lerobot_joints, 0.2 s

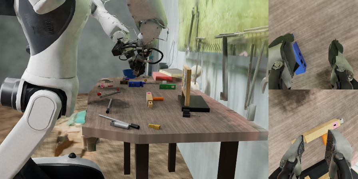R joints 38 -58 -58 -106 -83 -19 -32, 331 -70 169, -20 56 -80, 35 80 48, 34. L joints -19 -20 47 -115 3 17 -25, 393 296 92, 43 -18 -89, -44 -90 -4, 48. Camera 214 -1083 336, 10 97 -24, 99 -11 0
{"right_j1.pos": 38.3, "right_j2.pos": -58.2, "right_j3.pos": -57.6, "right_j4.pos": -105.9, "right_j5.pos": -82.6, "right_j6.pos": -19.3, "right_j7.pos": -31.9, "right_grip.pos": 28, "left_j1.pos": -18.6, "left_j2.pos": -19.6, "left_j3.pos": 47.2, "left_j4.pos": -115.3, "left_j5.pos": 2.6, "left_j6.pos": 17.5, "left_j7.pos": -24.8, "left_grip.pos": 40}

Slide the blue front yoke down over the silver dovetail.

{"right_j1.pos": 38.3, "right_j2.pos": -58.2, "right_j3.pos": -57.6, "right_j4.pos": -105.9, "right_j5.pos": -82.6, "right_j6.pos": -19.3, "right_j7.pos": -31.9, "right_grip.pos": 29, "left_j1.pos": -14.7, "left_j2.pos": -15.4, "left_j3.pos": 47.5, "left_j4.pos": -114.9, "left_j5.pos": -2.9, "left_j6.pos": 24.0, "left_j7.pos": -18.0, "left_grip.pos": 40}
